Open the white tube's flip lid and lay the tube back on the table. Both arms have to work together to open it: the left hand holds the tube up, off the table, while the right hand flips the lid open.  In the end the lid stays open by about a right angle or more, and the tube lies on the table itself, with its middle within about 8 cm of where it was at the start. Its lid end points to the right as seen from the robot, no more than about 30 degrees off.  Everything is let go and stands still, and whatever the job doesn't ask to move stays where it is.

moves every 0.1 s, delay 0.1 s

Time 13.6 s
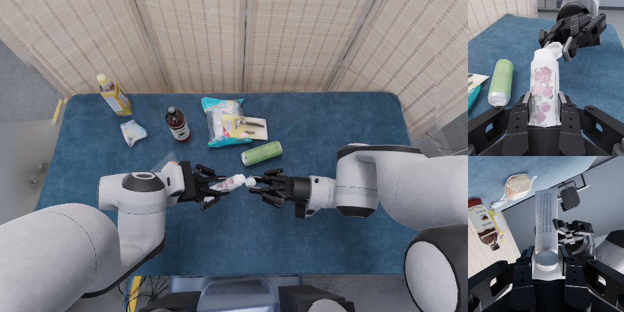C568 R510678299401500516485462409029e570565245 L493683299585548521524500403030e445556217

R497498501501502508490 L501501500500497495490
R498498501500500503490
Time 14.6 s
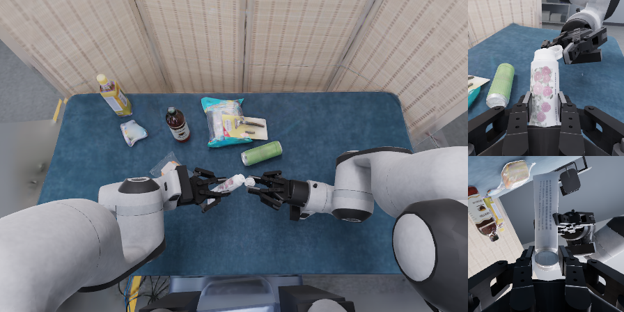C568 R509677300402494518486462409029e570568249 L493683299587544523527498404029e445556219

hold
R501499499500500501521 L500500500499501501490
R502499499500500501521 L499501500
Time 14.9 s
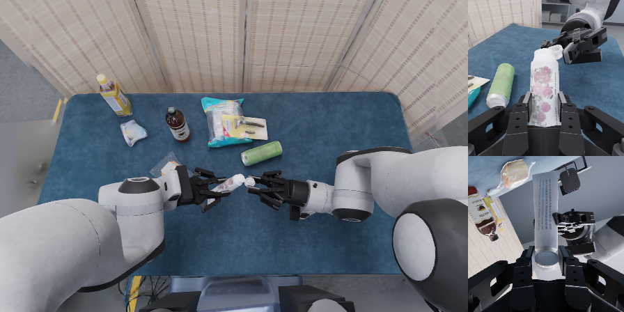C568 R509677300402493518486462409029e571568250 L493683299587544523526499404029e445556219

R510500498501500500521 L498502499495503504490
R518503498501501498514 L498502498492503506490
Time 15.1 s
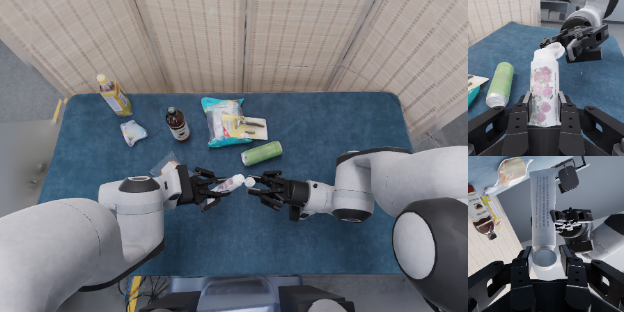C568 R509676299402492517487461409040e571568250 L493684299586546521525498403029e445556219

R533501496500501498505 L501503497489506509490
R539497493 L505506495487508511490
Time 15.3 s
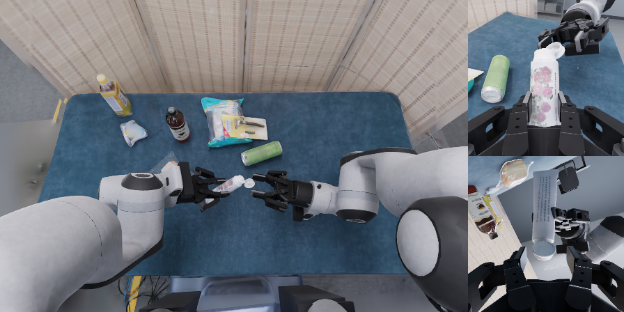C568 R514677299402492517487462409050e573568249 L493685298584552516523492403029e445556219

R543495492 L512513492485509513490
R541494493 L517517493484509514490
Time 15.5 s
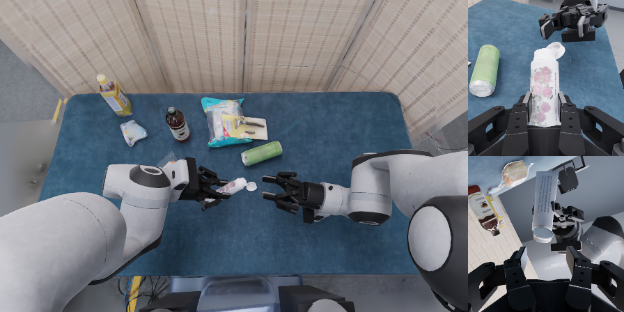C568 R522676297402492517487462409050e576568248 L494686297580559505518485403029e447557219

R539493493 L524521490484509514490
R540491493 L525523491484509514490
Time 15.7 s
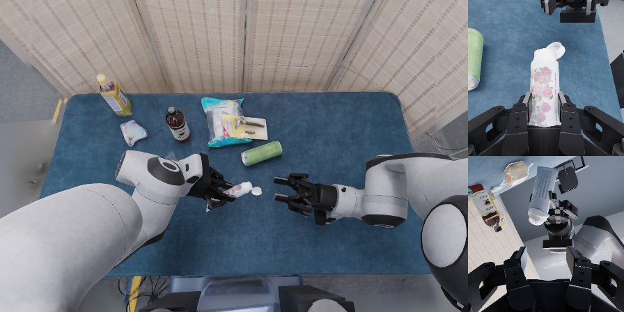C568 R530674296402492517487462409050e579567246 L499691295574567493514475404029e450558223

R534492495 L526525492484508514490
R528494496 L526526492484509515490
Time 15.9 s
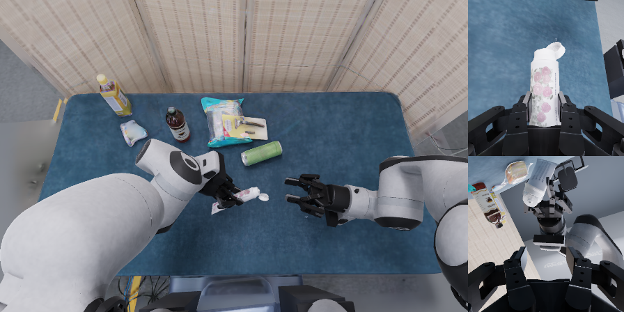C568 R537672294402492517487462409050e581566244 L505696293566572481511465407029e454561228

R513498499 L525526493484509514490
R505501500 L523526493484509514490
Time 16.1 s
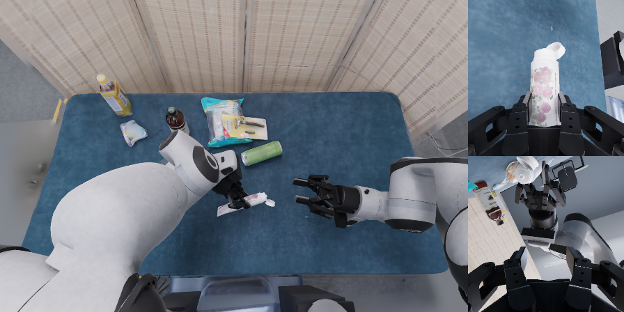C568 R542670293402492517487462409050e583565243 L510702291557576468509456411029e459564234

R500502501 L515523496486507512490
R501503501 L510519498488506511490
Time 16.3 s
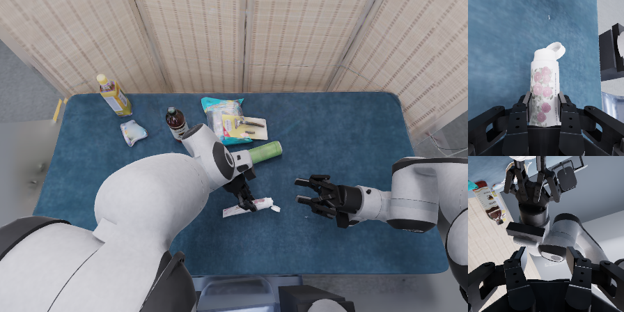C568 R542670293402492517487461409050e583565243 L515707289548576456508447416029e464569240

R502502502 L504514500493504507490
R502502502 L502513500496503504490
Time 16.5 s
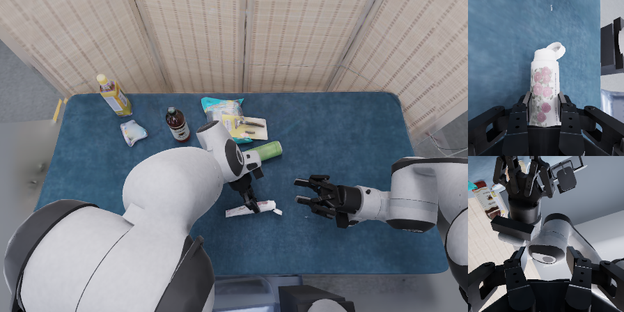C568 R542670293402492517487461409050e583565243 L517711289541576449509441419029e468574244

R501502501 L499510500
R501501501 L498507500
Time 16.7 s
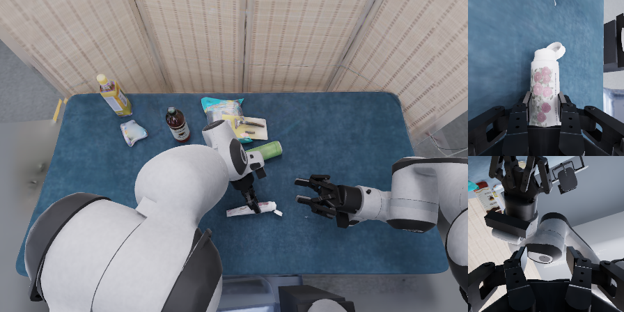C568 R542670294402493517487462409050e583565243 L518714288539575447509440421029e469576247

L498503501
L498503501
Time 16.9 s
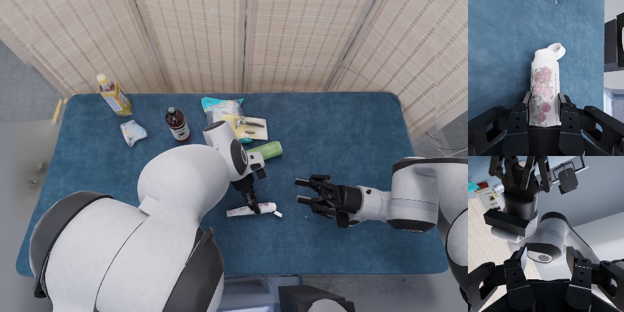C568 R542671294402493517486462409050e583565243 L518715288539575447509439421029e470577247

L498502501
L497502501
L497502501
L498502501
L498502501
L498502501
L498502501
L498502501
L498502501
L498502501
L498502501
L497501503500500500514
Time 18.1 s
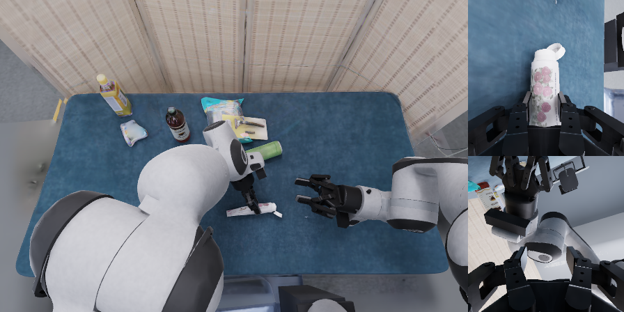C568 R542671294402493518486462409050e583565243 L518715288539575447508439421029e469577247

L497501505500500500514
L497501511501500500514
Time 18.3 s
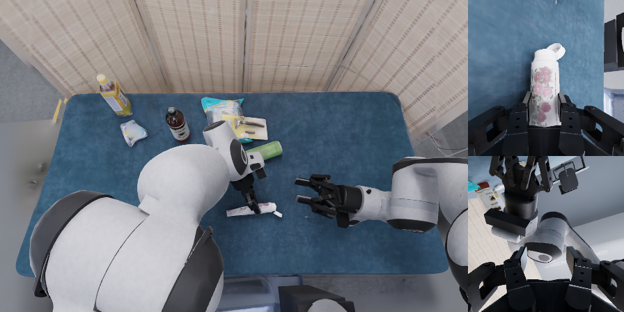C568 R542671294402493518486462409050e583565243 L518715289539575447508439421033e469577247

L498499514500500501507
L498498519
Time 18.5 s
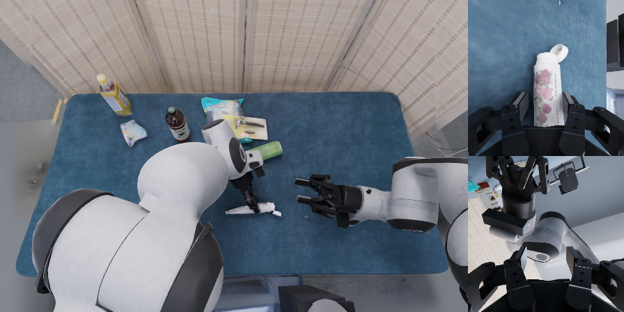C568 R542671294402493518486462409050e583565243 L518716291539575447508440420043e469578249

L497498519
L497497521500500500505
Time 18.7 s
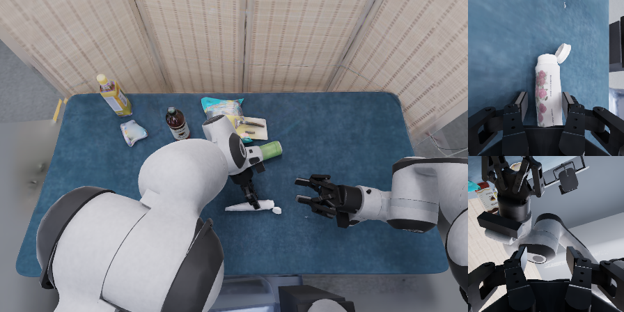C568 R542671294402493518486462409050e583565243 L517715295539575447508440420043e469579250

L497495519499500501505
L496484519499500501515
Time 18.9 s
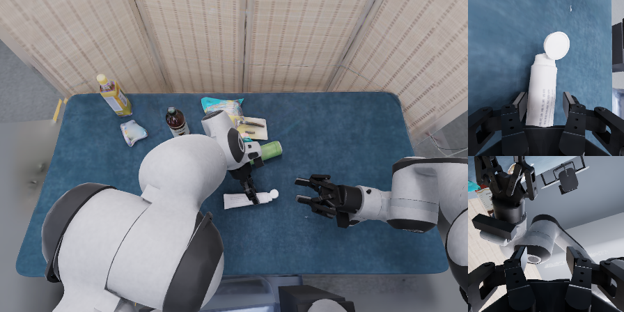C568 R542671294402493518486462409050e583565243 L517715299539576448508440420047e469581252

L494474516499500500512
L491462514499500500508
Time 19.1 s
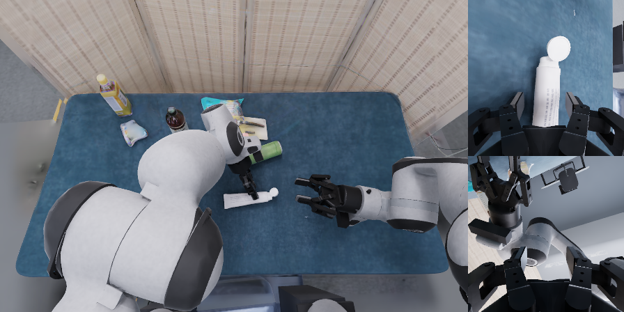C568 R542671294402493518486462409050e583565243 L516712303539575447508440420056e468581252

L488457510
L489460507
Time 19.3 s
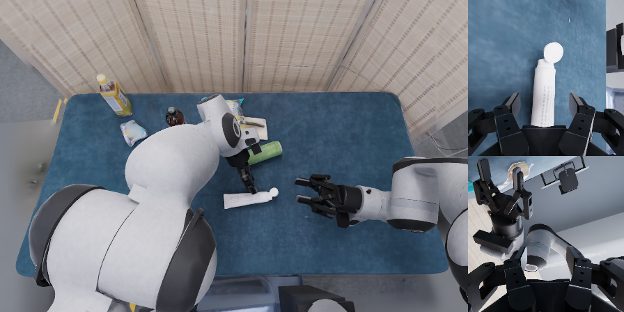C568 R542671294402493518486462409050e583565243 L514705306539575447508440420060e466579251

L490466504
L494482500
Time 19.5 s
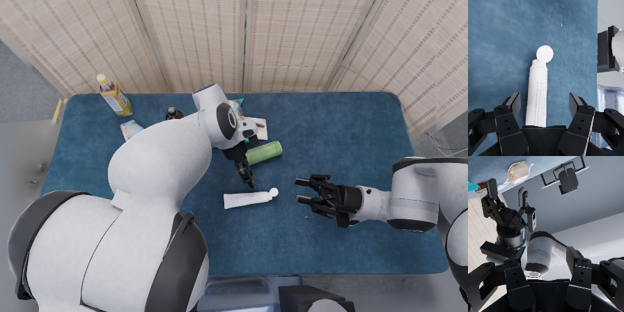C568 R542671294402493518486462409050e583565243 L512697308539575447508440420060e464576249

L498493499
L500500498
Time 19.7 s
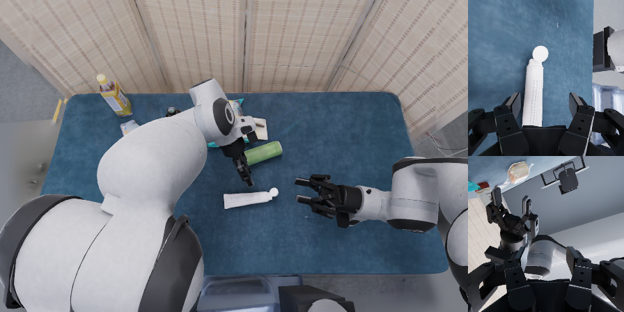C568 R542671294402493518486462409050e583565243 L511694308539575447508440421060e463575248

hold
L499496500
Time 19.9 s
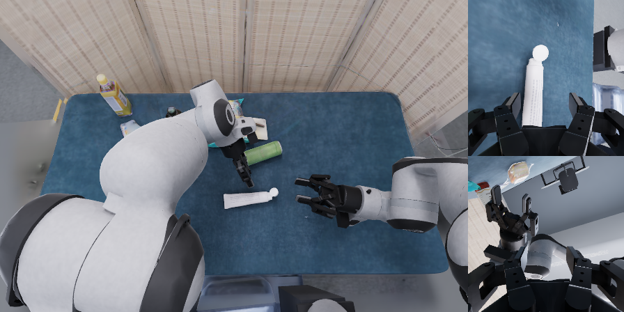C568 R542671294402493518486462409050e583565243 L511695308539575447508440421060e464575248

L499497499
L499498498
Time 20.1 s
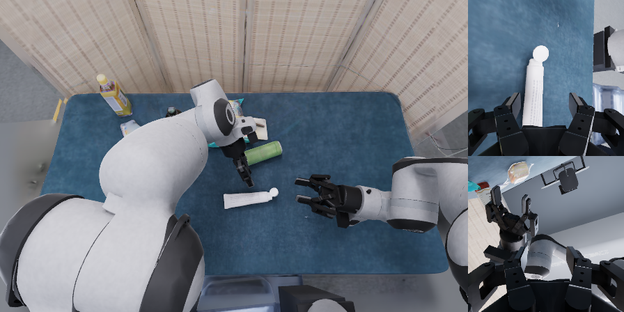C568 R542671294402493518486462409050e583565243 L511695308539575447508440421060e464575248

hold
hold
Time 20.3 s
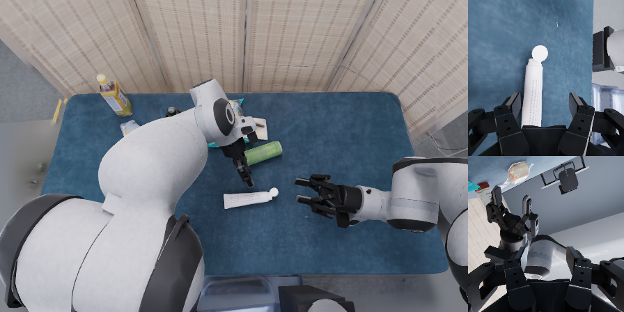C568 R542671294402493518486462409050e583565243 L511694308539575447508439421060e463575248

hold
hold
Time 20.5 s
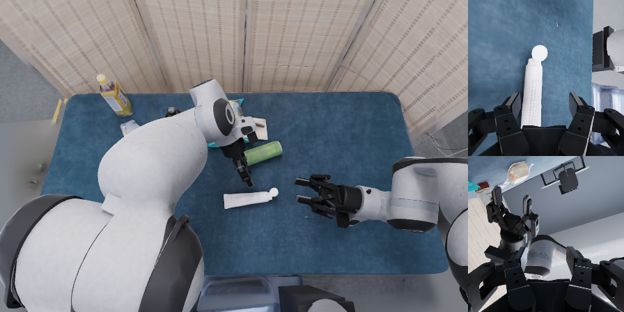C568 R542671294402493518486462409050e583565243 L511694308539575447509439421060e463575248

hold
hold
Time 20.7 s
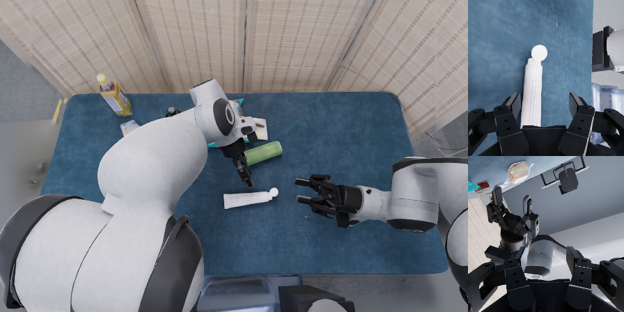C568 R542671294402493518486462409050e583565243 L511694307539575447509439421060e463575248

hold
hold
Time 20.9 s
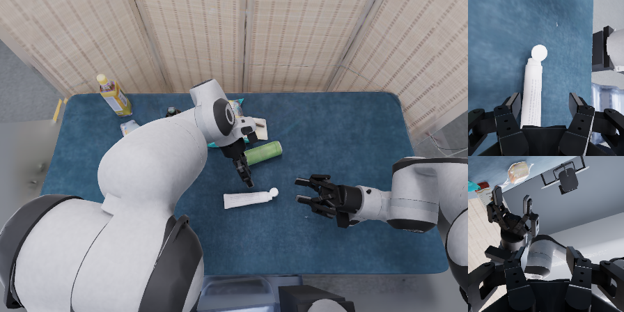C568 R542671294402493518486462409050e583565243 L511694307539575447509439421060e463575248

hold
hold
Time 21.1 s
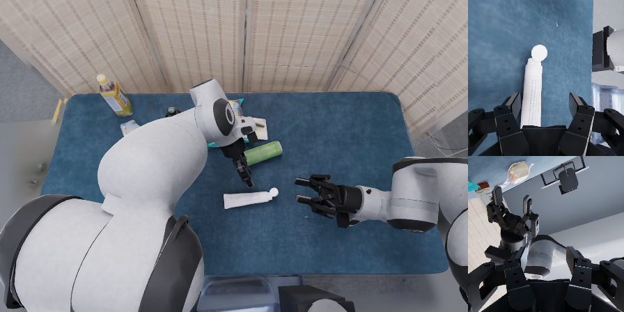C568 R542671294402493518486462409050e583565243 L511694307539575447509439421060e463575248

hold
hold
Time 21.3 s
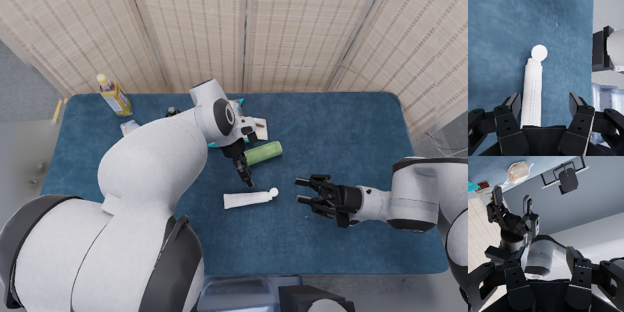C568 R542671294402493518486462409050e583565243 L511694307539575447509439421060e463575248

hold
hold
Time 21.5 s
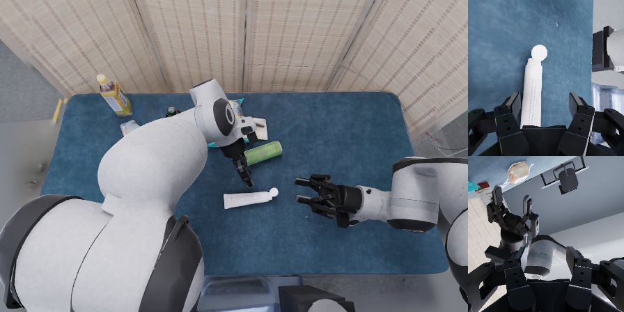C568 R542671294402493518486462409050e583565243 L511694307539575447509439421060e463575248

hold
hold
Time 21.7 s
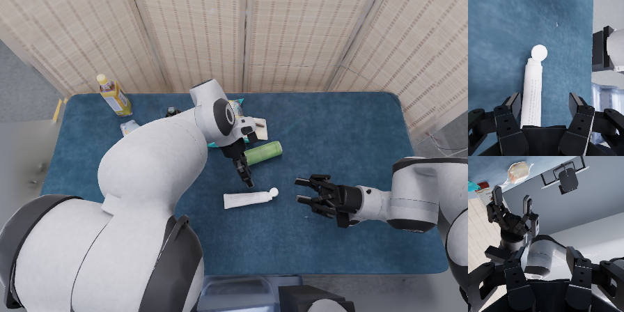C568 R542671294402493518486462409050e583565243 L511694307539575447509439421060e463575248

done
